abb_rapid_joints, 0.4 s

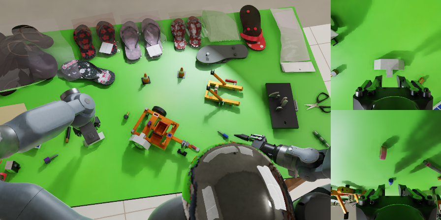R joints -150 -15 53 108 -121 -32 -6, 364 -237 28, 63 60 -50, -69 73 0, 28. L joints -55 -45 118 -101 16 -12 42, 478 290 61, 19 6 -98, -32 95 0, 32. Camera -38 104 1206, 43 -8 -90, -18 -98 0
T_ROB_R: MoveAbsJ [-150.1,-14.7,52.9,107.6,-120.8,-32.2,-6.2], vmax, fine, tool0;
T_ROB_R: g_MoveTo 28.2;
T_ROB_L: MoveAbsJ [-54.8,-45.3,117.8,-100.9,15.5,-11.8,42.0], vmax, fine, tool0;
T_ROB_L: g_MoveTo 32.4;

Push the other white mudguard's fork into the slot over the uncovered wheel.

T_ROB_R: g_MoveTo 27.7;
T_ROB_L: MoveAbsJ [-51.5,-46.6,117.6,-98.5,16.2,-10.8,40.4], vmax, fine, tool0;
T_ROB_L: g_MoveTo 28.2;
